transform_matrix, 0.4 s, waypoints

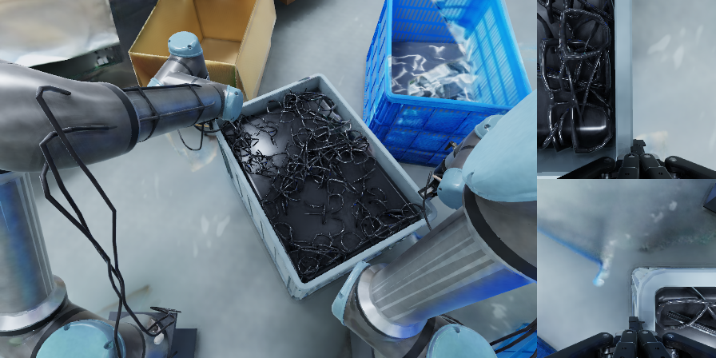R 387 -443 355, 0 0 -100, -46 89 0, 0. L 649 205 351, -1 1 -100, -46 89 1, 0. Camera 52 -19 1126, 45 3 -89, 1 -100 -3
right matrix: -0.889 -0.458 0.005 0.387 -0.458 0.889 0.000 -0.443 -0.004 -0.002 -1.000 0.355; gripper: 0.000
left matrix: -0.888 -0.460 -0.008 0.649 -0.460 0.888 0.007 0.205 0.004 0.009 -1.000 0.351; gripper: 0.000

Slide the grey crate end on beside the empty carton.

right matrix: -0.891 -0.453 0.005 0.386 -0.453 0.891 -0.001 -0.442 -0.004 -0.003 -1.000 0.355
left matrix: -0.890 -0.455 -0.008 0.651 -0.455 0.890 0.006 0.205 0.004 0.009 -1.000 0.351
